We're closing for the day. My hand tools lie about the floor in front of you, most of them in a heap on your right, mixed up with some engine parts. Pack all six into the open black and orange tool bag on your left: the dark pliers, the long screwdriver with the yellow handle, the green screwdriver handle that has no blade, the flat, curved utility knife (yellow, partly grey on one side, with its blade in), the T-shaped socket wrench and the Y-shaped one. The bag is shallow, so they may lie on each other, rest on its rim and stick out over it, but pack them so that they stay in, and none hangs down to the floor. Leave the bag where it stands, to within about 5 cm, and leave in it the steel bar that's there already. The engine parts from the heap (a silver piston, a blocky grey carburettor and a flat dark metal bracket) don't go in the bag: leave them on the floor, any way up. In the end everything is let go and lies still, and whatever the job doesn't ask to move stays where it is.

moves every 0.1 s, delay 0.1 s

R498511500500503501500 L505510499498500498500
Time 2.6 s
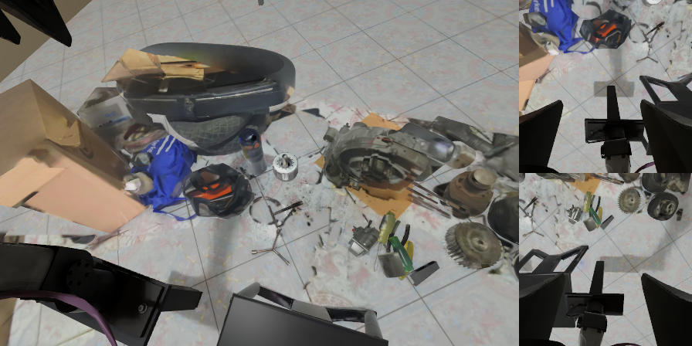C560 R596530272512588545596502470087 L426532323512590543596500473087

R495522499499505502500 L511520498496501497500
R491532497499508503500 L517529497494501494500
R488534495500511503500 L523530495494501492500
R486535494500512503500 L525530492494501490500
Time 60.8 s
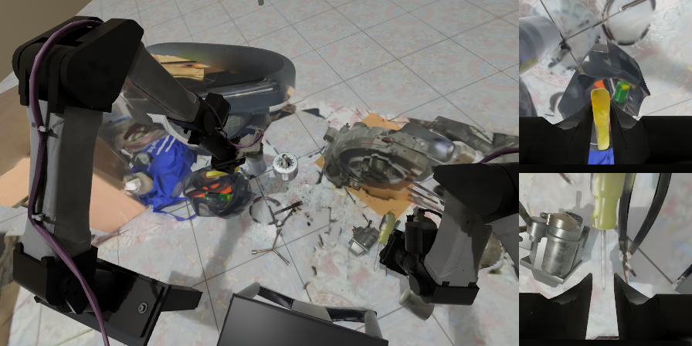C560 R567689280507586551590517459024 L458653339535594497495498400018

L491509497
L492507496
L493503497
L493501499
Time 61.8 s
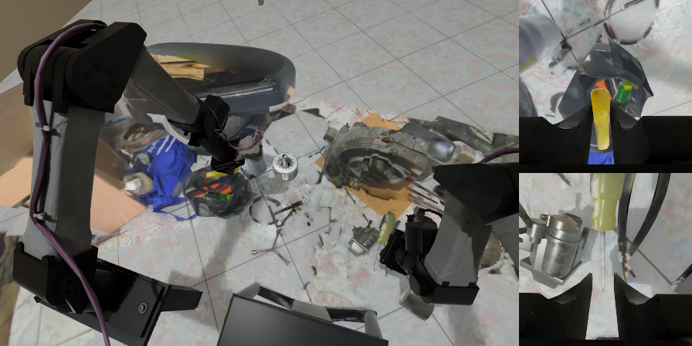C560 R567689280507586551590517459024 L458655339535594497495499400018

L496501497
L496501497
L496501498
L496501498
L496501498
L496501498
L496501498
L496501497
L497500498
hold
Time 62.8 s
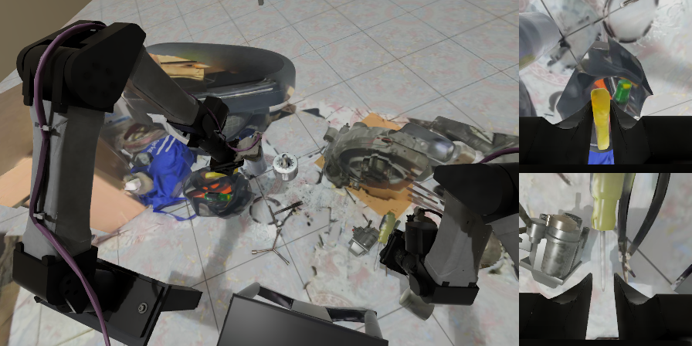C560 R567689280507586551590517459024 L457656338535594497495498400018

hold
hold
R500504502 L499511501
R500508504 L499523500
R501511505 L499537498
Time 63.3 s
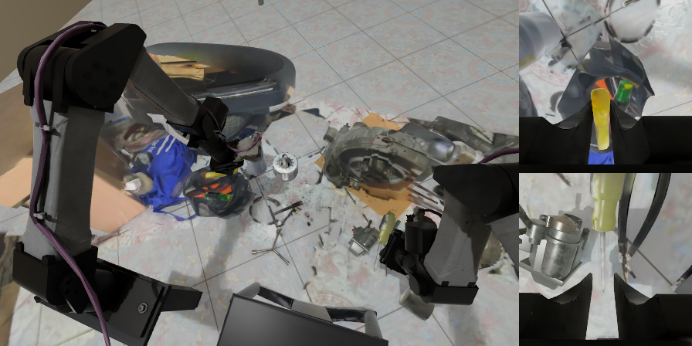C560 R567690281507585552590517459024 L456657339535594498495500400018

R501512505 L499543499
R501512504 L498536506
R500512504 L495527510
R500513503 L490517513
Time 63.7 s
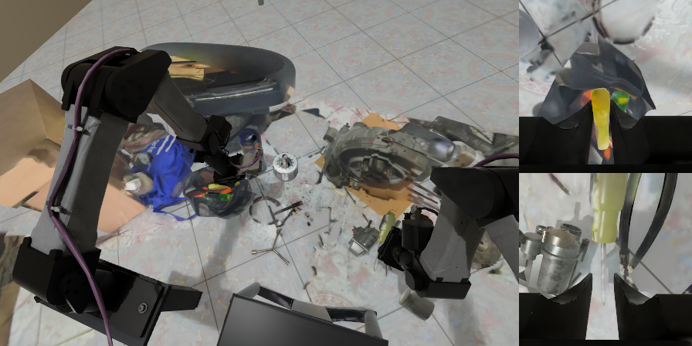C560 R568693283507585552590517459024 L454671335534594495495496400018

R500513504 L487513513
R500512504 L486511511
R500512504 L487511511503502499490
R500510503 L493507509502502499490
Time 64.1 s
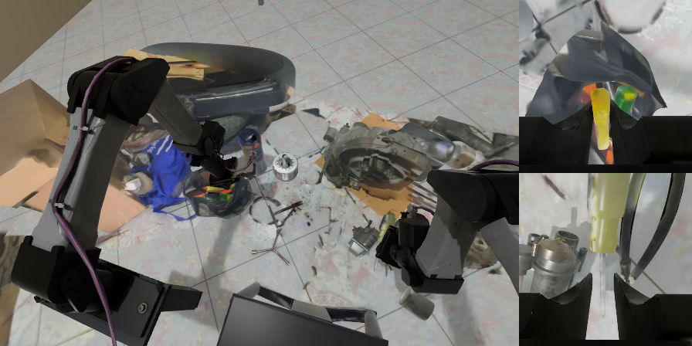C560 R568698285507585552590517459024 L449676336534594496496497400018

R500508502 L499503509502502499490
R500506500 L504500509502502499515
R500506500 L505500509502501499515
R500505499 L504500507502501499513
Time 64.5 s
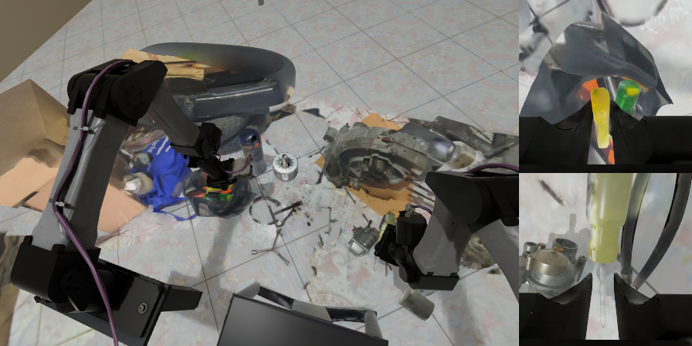C560 R568700287508585552590517459024 L447677337534594496495497400025

R499503498 L504500506
R499502497498499501477 L504500506
R499502497498499501477 L504500506
R499501498498499501491 L504500506
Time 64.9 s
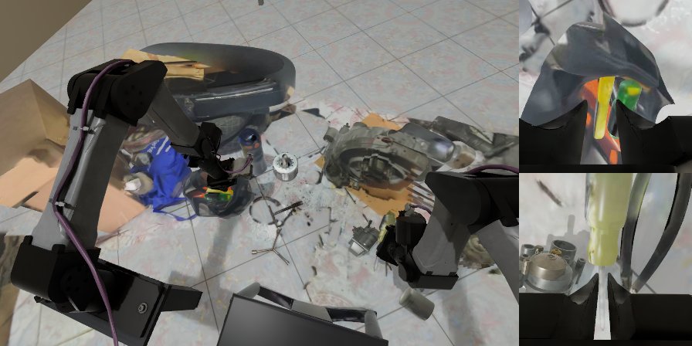C560 R568701287508585552590517459008 L447677337534594496495498400032

R499501498499500501495 L504500506
R499501498499500501495 L503500505
R499501498499500501495 L503500505
R499501498 L499490503
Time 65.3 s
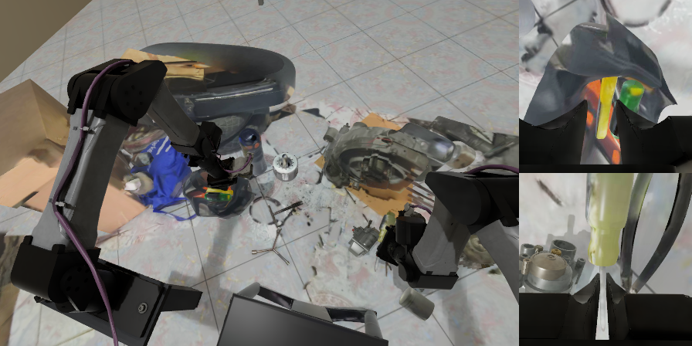C560 R568701287507585551590517459007 L447677338534594497495499400032

R499501498 L494479502
R499501498 L490465502
R499501498 L488451506
R499501498 L495458513503500498500
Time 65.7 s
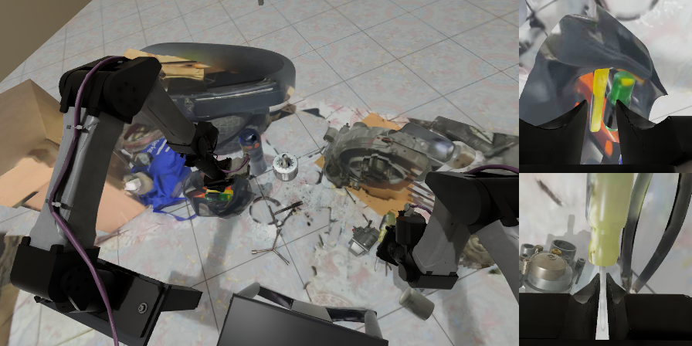C560 R568701287507585551590517460007 L444674336533594494495496400032

R500490497 L500452511502498498500
R501479497 L502447501498496498500
R501464498 L509451495492491498500
R501451504 L518459498491486497500
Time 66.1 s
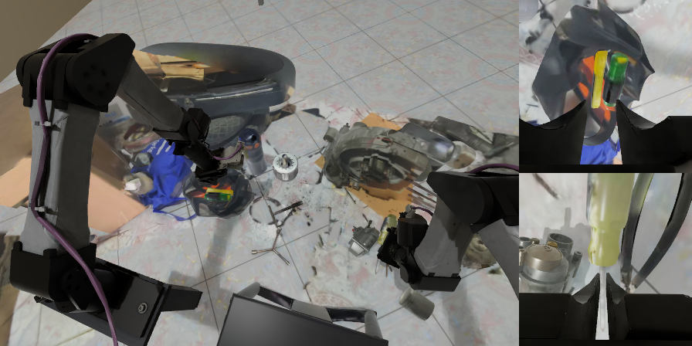C560 R569699283507587549590516459007 L443661336533594493496494400032

R500458517504499500495 L517475500493487497500
R492457524506499503495 L521481499492485497500
R484456519505499505495 L526481499490484497500
R483462513504499505495 L524482501492486497500
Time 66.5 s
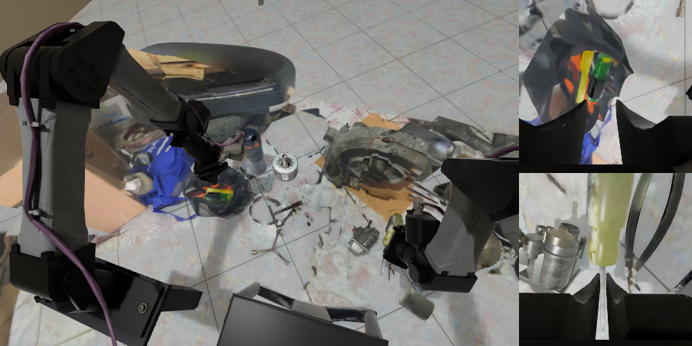C560 R569689282507588547589516458007 L445655333534593486509482402032

R472467517505498509495 L524484500492486496500
R460471517505498512495 L522486496490486497500
R452470515504498514495 L523487495489486497500
R448469516504498515495 L525489494489486497500
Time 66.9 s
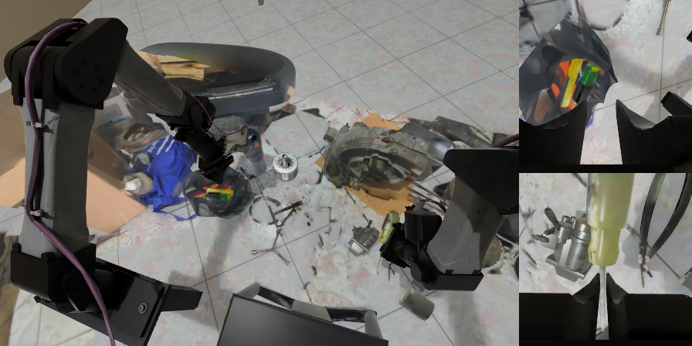C560 R563683283501588547588521458007 L450652332536591482521473406032

R448469517505499516495 L524491491488485497500
R448469517505499517495 L523493488487485497500
R447469514504500517495 L522494487486485498500
R446469514504500517495 L522495486486485498500
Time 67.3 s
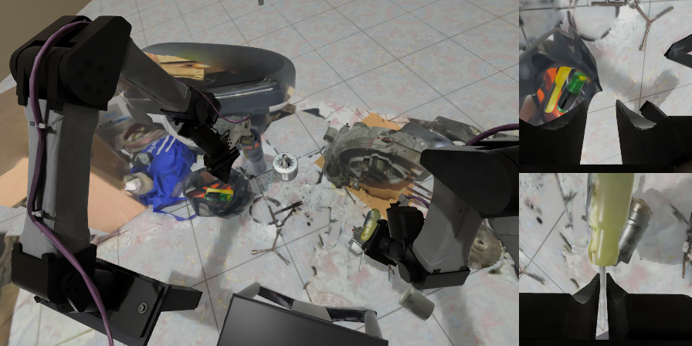C560 R549678284489587548586533460007 L455650330540589479532464412032

R445468514504500517495 L522495487486485498500
R456472513504500514495 L518495489488488498500
R456471512504500514495 L518495489488489498532
R454469512504500514495 L520494488488488498532
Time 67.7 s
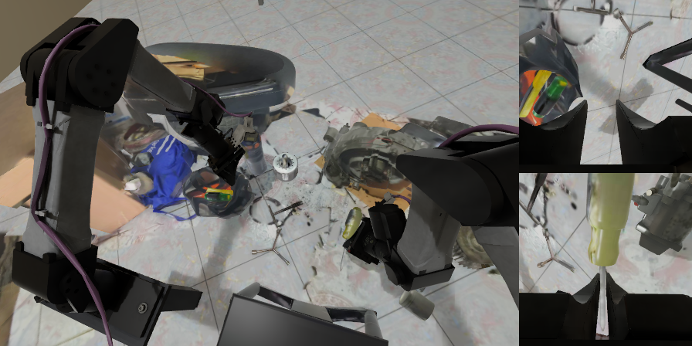C560 R536674285478585548581543460007 L460649327544586474542455421039

R447466513504499516495 L522494487487487498518
R456469514504499514495 L519495489489490498500
R455469514504499514495 L518495489488489498500
R453468514504499515495 L519494488487488498500
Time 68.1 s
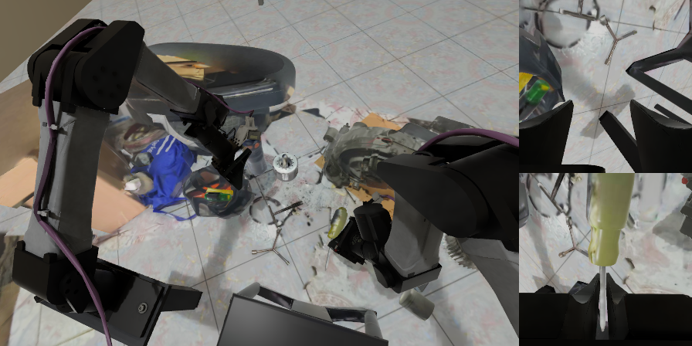C560 R526670284470583547576551460007 L464648325547583471549448430064

R445465514505498517495 L522494486486487498500
R441461518506498519495 L524493485485486498500
R439460519506499519495 L525493485484485498500
R442461518505499518495 L524493486484485498500
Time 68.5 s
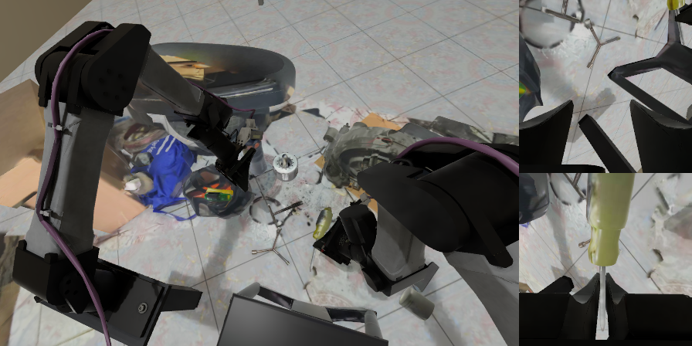C560 R514667284460579547570559461007 L468647321551580468556441442064

R445462517505499518495 L525492484482483498500
R448462516504499517495 L528491484481481497500
R460467514504499514495 L530491481479480497500
R470471512504498510495 L530492475477480498500
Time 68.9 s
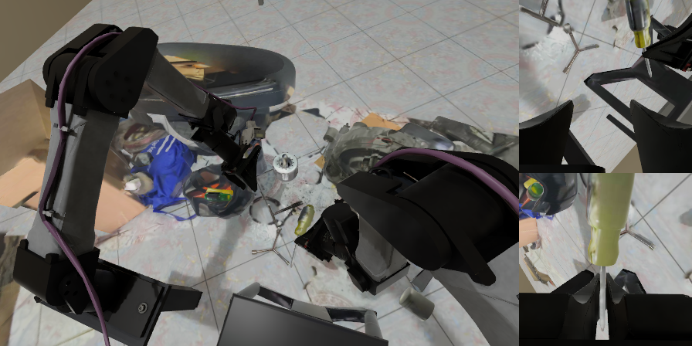C560 R502663286451573547563567461007 L475645319558574467563433460064

R478473512505498508495 L530496470475481499500
R480475512505498507495 L528498470476482500500
R480475512505498506495 L525499472478484500500
R481475512506498506495 L516498478482489500500
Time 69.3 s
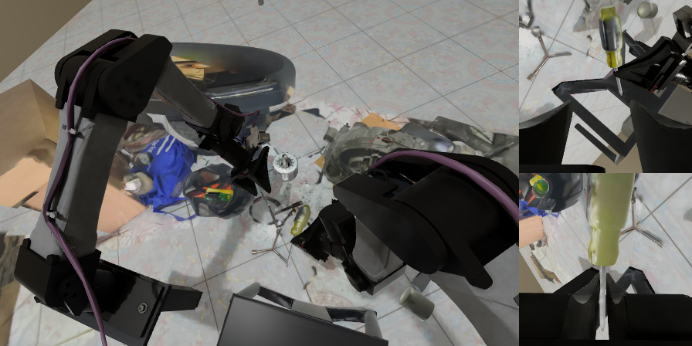C560 R501662286449572547560569460007 L484645315565568467566427481064

R481475512506498506495 L512500481486493501500
R481475512506498506495 L511503484490495500500
R481476511506497505495 L511505484493497500500
R481476512506497505495 L508505482492498501500
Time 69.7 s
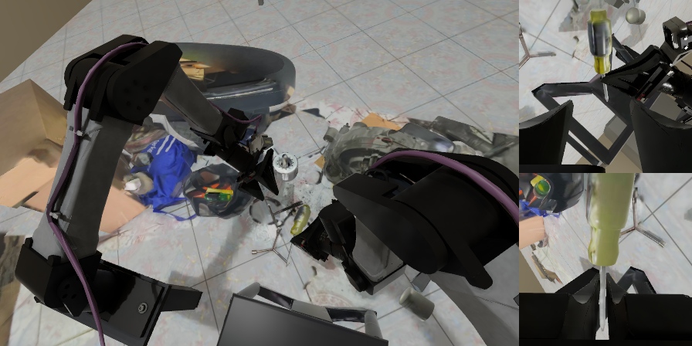C560 R501662286449572547560569459007 L488646313568565467567426491064

R481476511506497505495 L506505483493499501500
R481476511506498505495 L506505485494499501500
R481476511506498505495 L507505486494499500500
R482476511506498505495 L506505486494499500500
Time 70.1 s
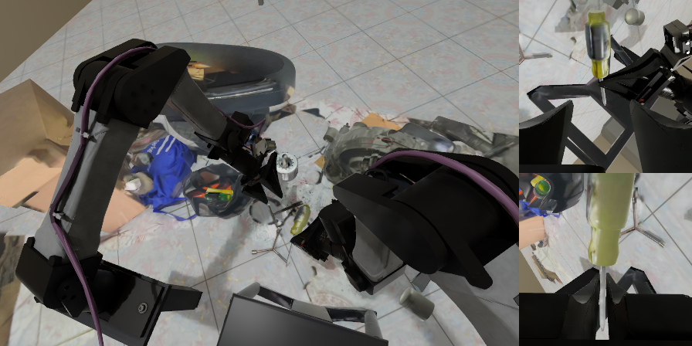C560 R501662286449572547560569460007 L491647311568565467567426493064

R482476512506497505495 L504503487494499500500
R482476512506498505495 L502501488495499500500
R482476512506498505495 L501500490495500500500
R482476512506498505495 L501500489495500500500
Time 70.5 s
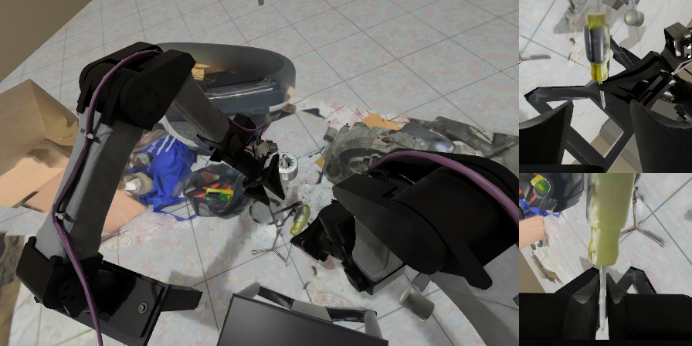C560 R500662286449572547560569460007 L492649310568565467567426494064

R482476512506498505495 L501500489495500500500
R482476512506498505495 L501499489495500500500
R482476512506498505495 L501499489495500500500
R484478511505498505495 L501499489495500500500
R489485507503498504495 L501500489495500500500
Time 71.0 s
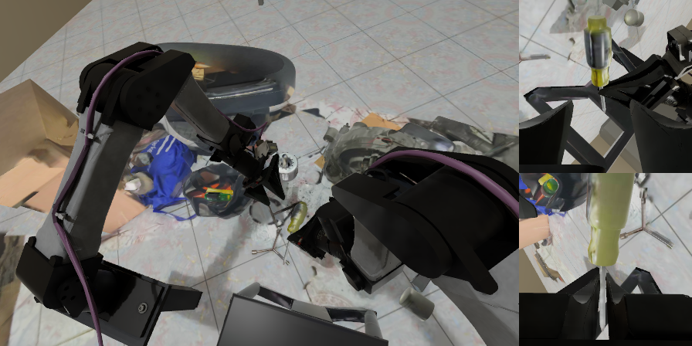C560 R498658288447569549559572462007 L492649310569565467567426494064

R495494502 L501499489495500500500
R498498499 L500500490496500501500
L499500491496500501500
L499500492497500501500
